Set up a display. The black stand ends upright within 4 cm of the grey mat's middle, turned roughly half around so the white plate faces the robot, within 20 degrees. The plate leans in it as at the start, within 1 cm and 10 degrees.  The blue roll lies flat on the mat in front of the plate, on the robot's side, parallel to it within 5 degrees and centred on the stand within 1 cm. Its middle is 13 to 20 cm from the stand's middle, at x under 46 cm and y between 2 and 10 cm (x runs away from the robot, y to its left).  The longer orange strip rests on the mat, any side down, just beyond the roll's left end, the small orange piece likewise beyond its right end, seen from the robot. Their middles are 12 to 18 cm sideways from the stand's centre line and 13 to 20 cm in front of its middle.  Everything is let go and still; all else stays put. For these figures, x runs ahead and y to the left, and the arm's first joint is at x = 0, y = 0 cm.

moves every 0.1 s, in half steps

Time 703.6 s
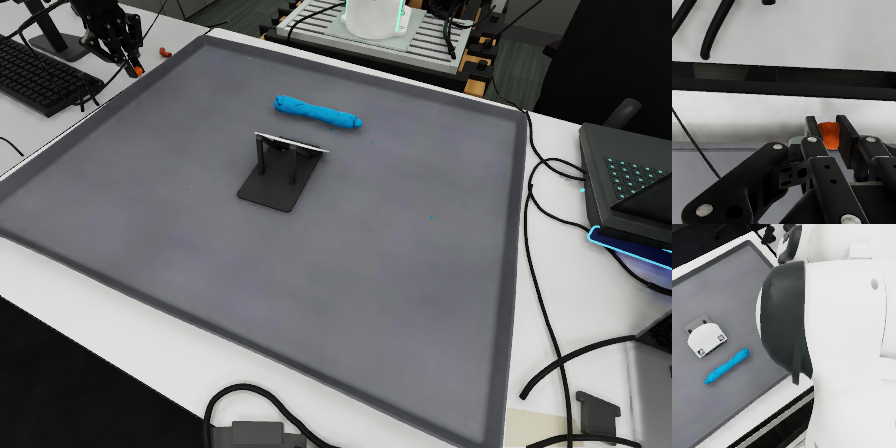C556 R396599414509599494538502592019e478465458

R502436513508502512490
R508456512509502508490
R510476514508504503490
R505486515506504501490
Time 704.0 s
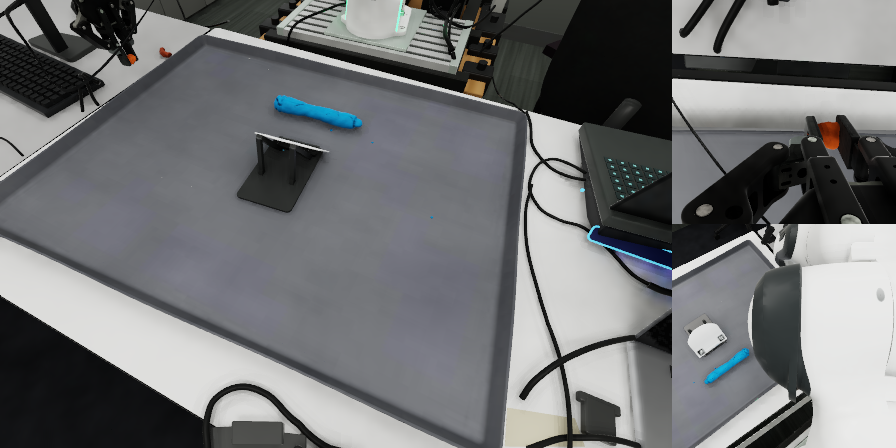C556 R396594414506600496538501593019e482462458

R504490515506504501490
R502488513506504501490
R503488509
R503490505
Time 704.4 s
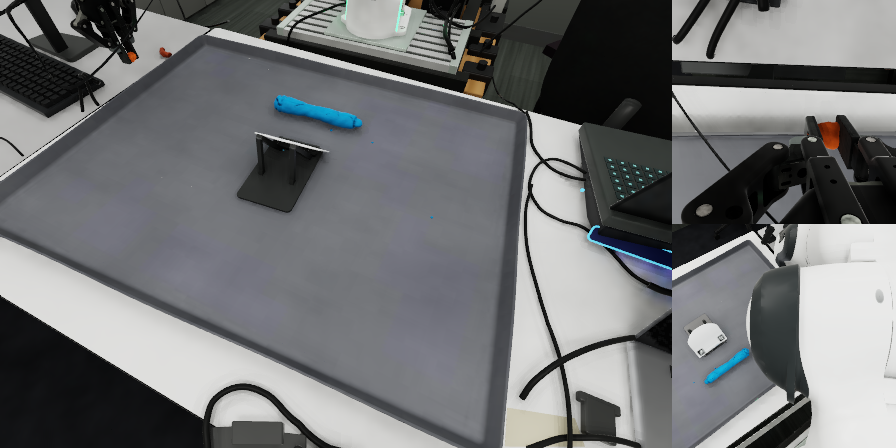C556 R396593415505600498539500592019e482461458

R504492503
R504496503
R504500503
R504500503
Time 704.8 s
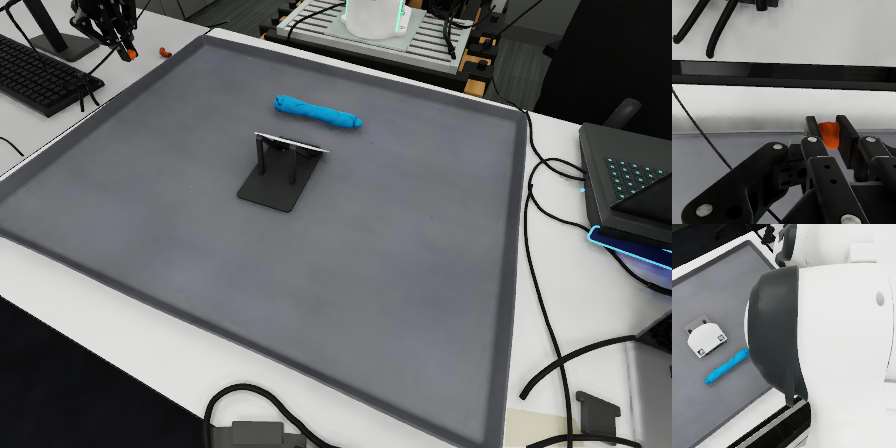C556 R396592415505600498539500592019e483461459

hold
hold
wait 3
R524500490
R549500484498500500490
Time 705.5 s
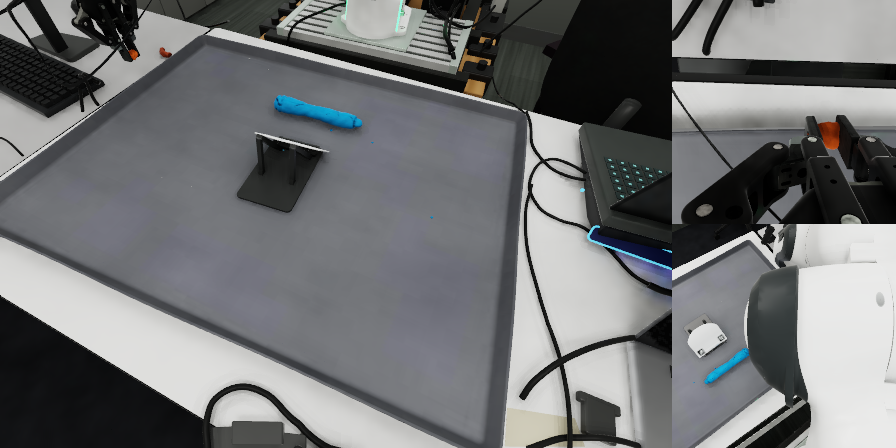C556 R398592415506600499539499592019e483460459

R575500476
R590500471496500497490
R595498468
R595498468
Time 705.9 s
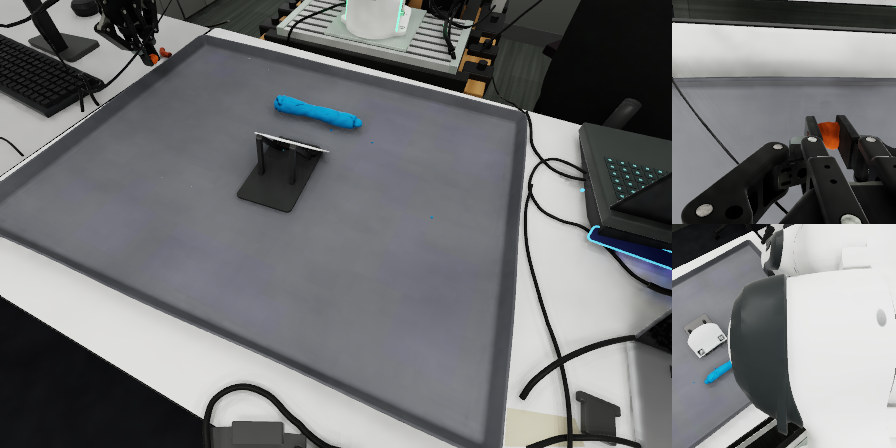C556 R410593412509600500539497592019e488457459

R595498470494502501490
R594498472494502501490
R592498471494502501490
R593498469491502503490
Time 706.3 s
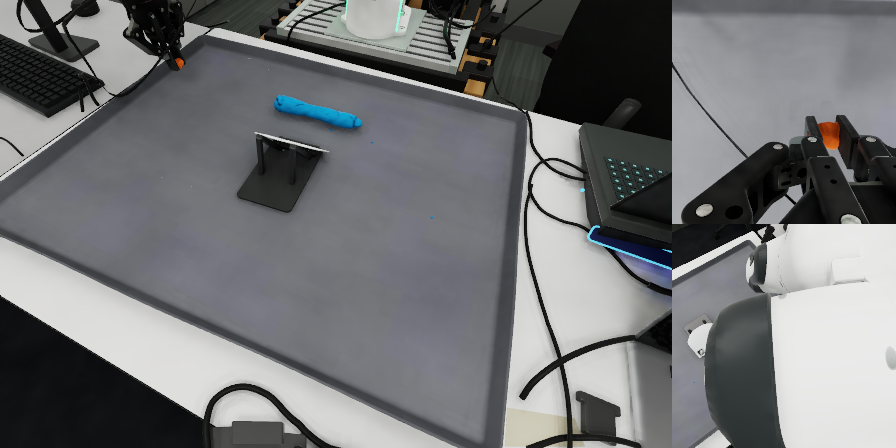C556 R424593408511599500538496592019e494453460

R593498467491502503490
R593498467492504501490
R593498465492504501490
R591498465492504501490
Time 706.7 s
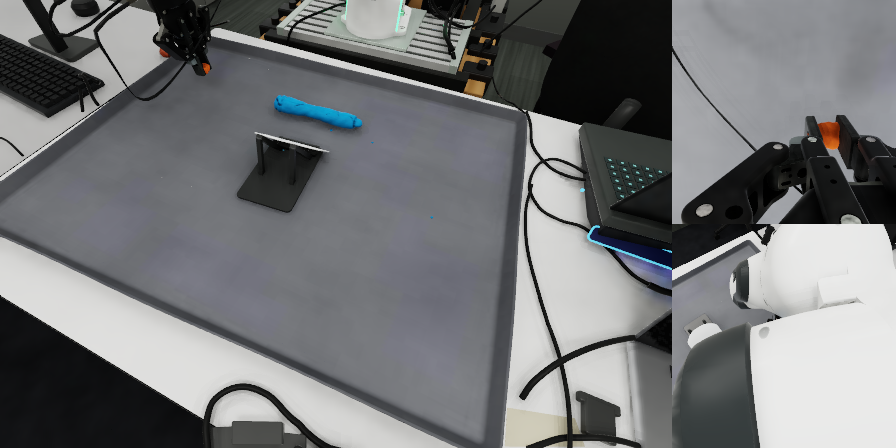C556 R439593404512599499537496593019e500450461

R591500465490504500490
R589502467490504500490
R563500476492504501490
R550514480493504503490
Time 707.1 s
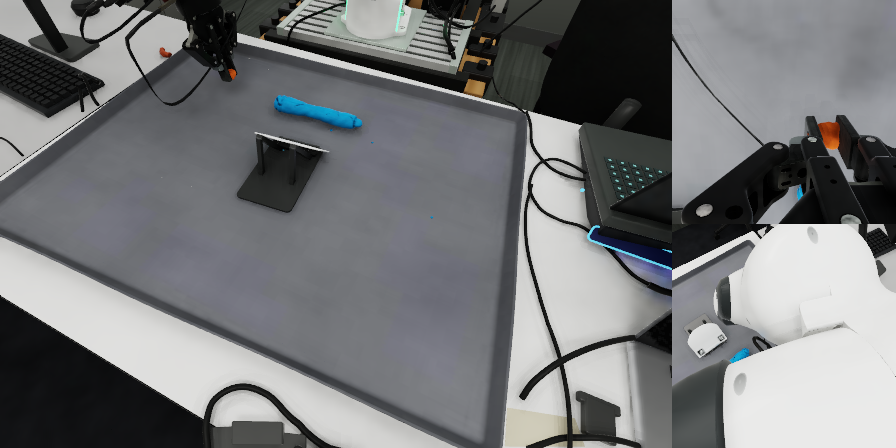C556 R451593401514599498537496593019e504448462

R538522480493506503490
R534530479491506503490
R526528480492504501490
R513530482494504501490
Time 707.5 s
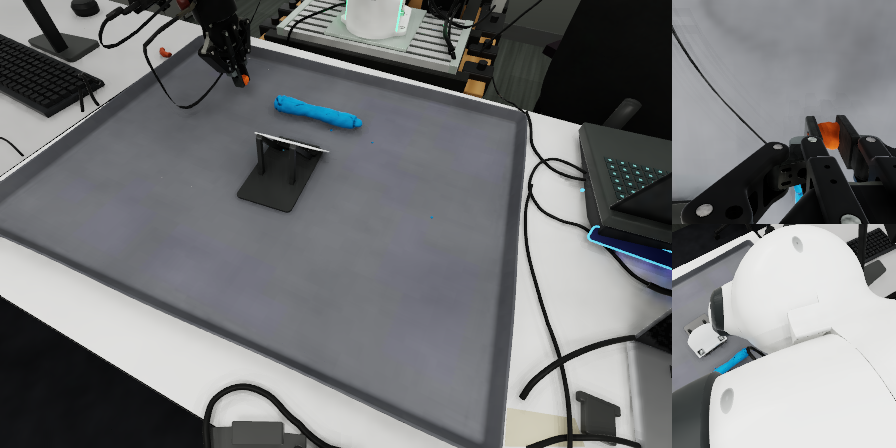C556 R457596400514599498538497593019e505448462

R503532482494504501490
R497534483493504503490
R497536481493504503490
R497534483493502503490
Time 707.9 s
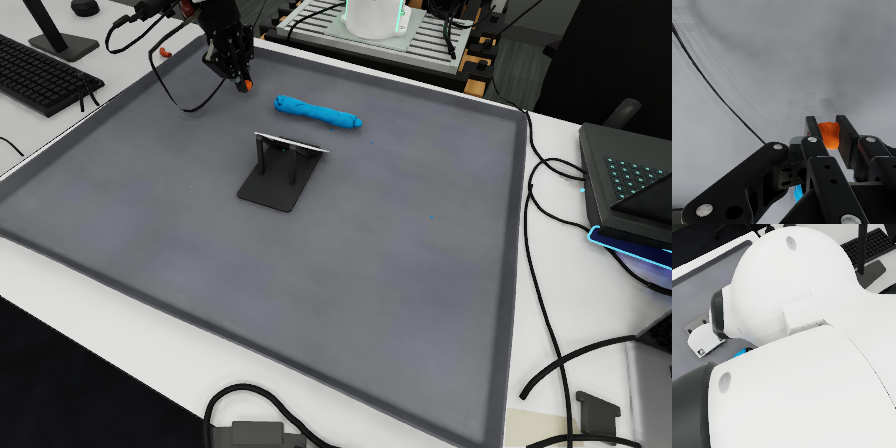C556 R457599400514599497538497592019e504449460

R497534481494502501490
R497532481494502501490
R495526481494502501490
R493520481493500503490
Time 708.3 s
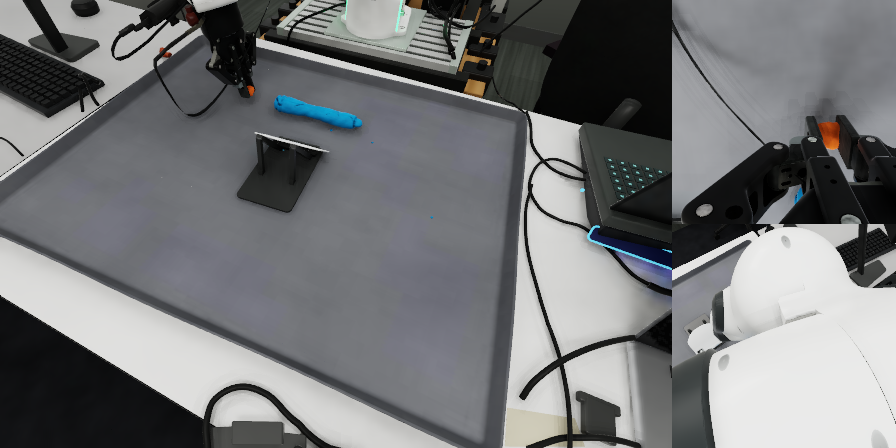C556 R458602400514599498539497592019e503450459

R493516481493500503490
R493512481493500503490
R493512483494500501490
R493512483494500501490
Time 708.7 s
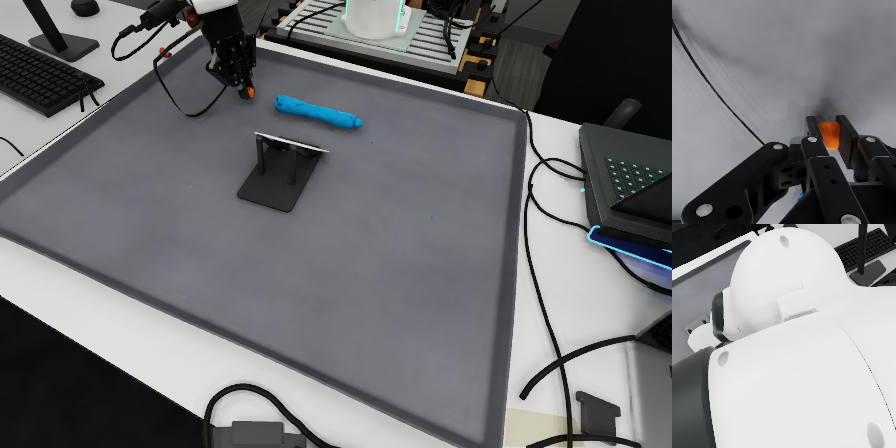C556 R458602399513599497539498592019e502450458

R495510485
R494508489
R495504493
R494500497
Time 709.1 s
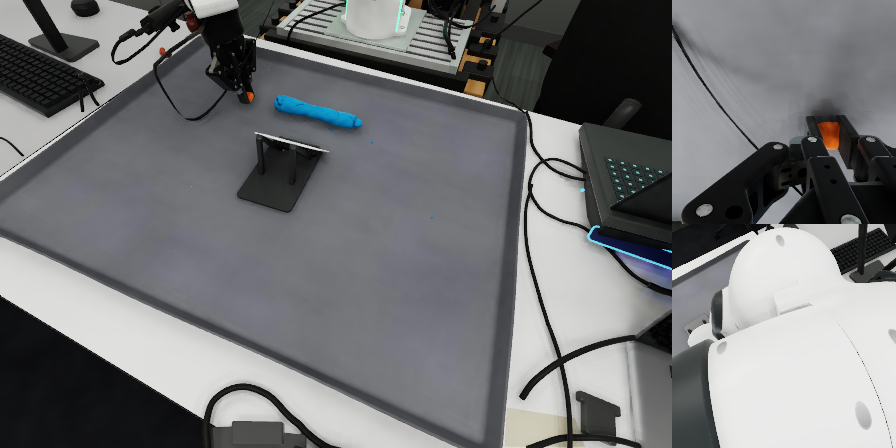C556 R457604398513599495539500592019e501451457

R496498499
hold
hold
hold
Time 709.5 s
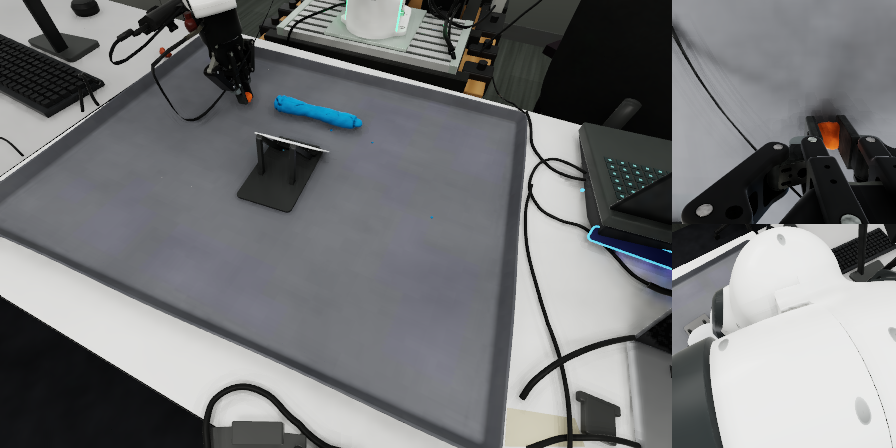C556 R457604398513599495539500592019e501451457

hold
hold
hold
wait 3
R502498502500500500517
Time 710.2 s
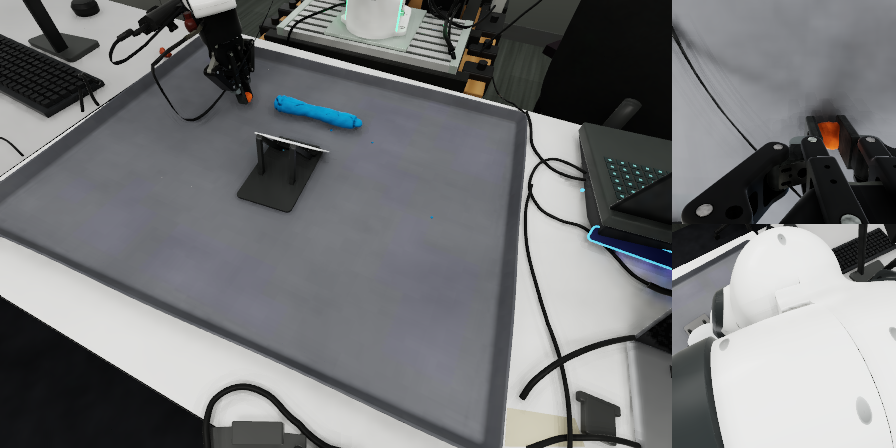C556 R457604397513599494539500592019e501451457

R502498502500500500517
R502498502500500500517
R502498502500500500509
R497472506
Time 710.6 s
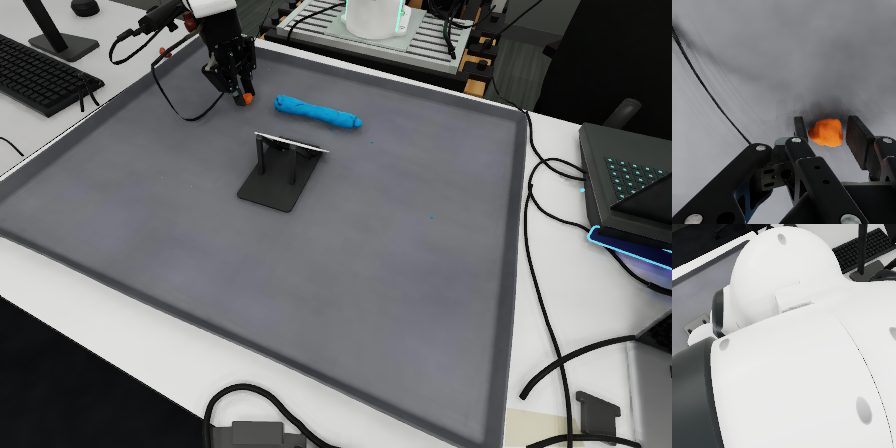C556 R457604398513599494539500592036e501451457

R492446509
R479426519502502502500
R464412530503502505500
R449420548507504507500
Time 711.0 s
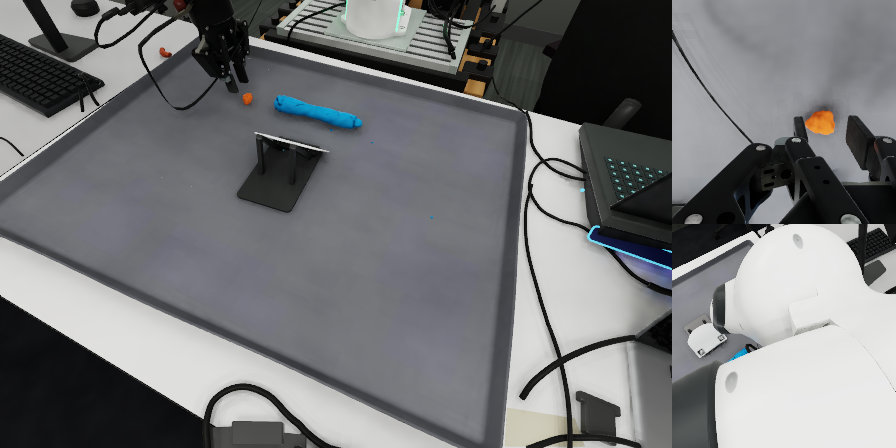C556 R454595399513599494539501592036e504448462

R439432560508506510500
R432450567510508510500
R431462571510510510500
R429472571510510510500
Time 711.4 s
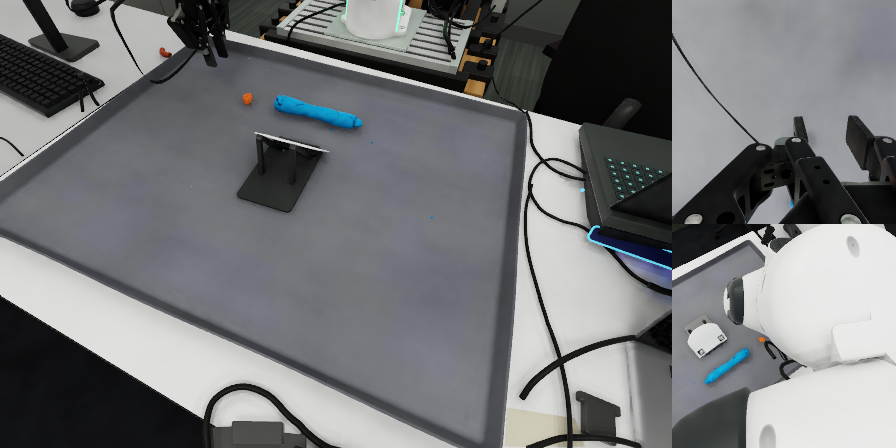C556 R443588408508600496541501591036e507446467

R427476569510510512500
R427482569510510512500
R426484566510510512500
R424492566510510512508
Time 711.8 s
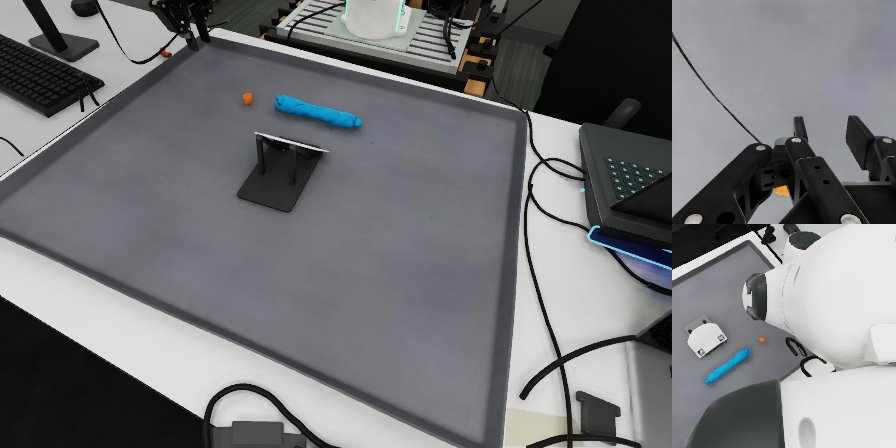C556 R433586418503600499544500590037e506446470

R420498565510510512508
R418508563510510514506
R416516563510510514500
R415526558509510516500
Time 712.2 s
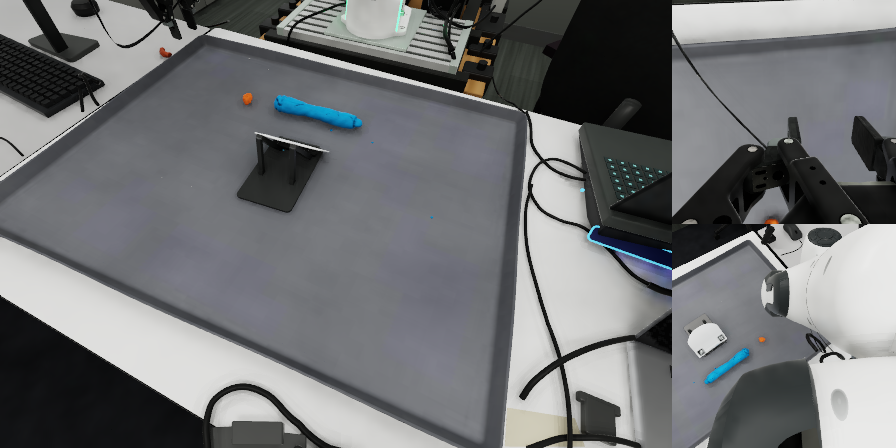C556 R423586428498600502547499588044e504446471

R413534558509510516500
R411538556509510516500
R414540554508510514500
R433532537506508511500
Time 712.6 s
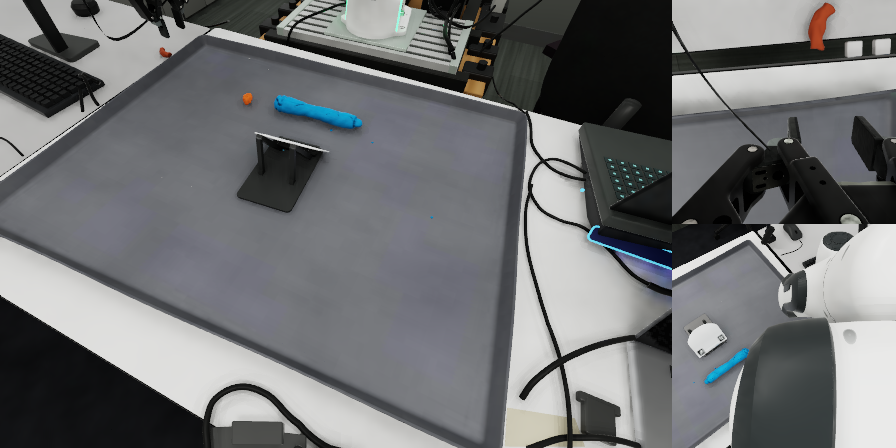C556 R413590437493600505551499586044e499448470

R438532532506508511500
R440528528506506511500
R443528527506506511500
R449524524504506511500
